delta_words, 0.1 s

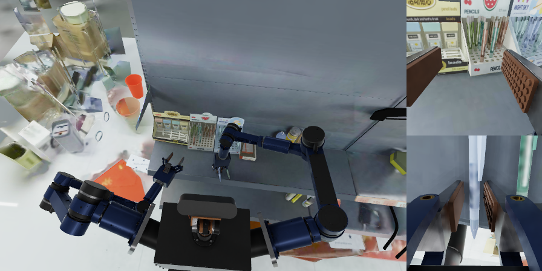R 117 1261 562, -2 100 0, 99 2 10, 20. L -116 1136 584, 40 21 89, 91 0 -41, 58. Camera 1272, 2 84 54, 100 -2 0

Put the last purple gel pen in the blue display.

R right 0 close 8 L right 0 tipaway 0 open 1
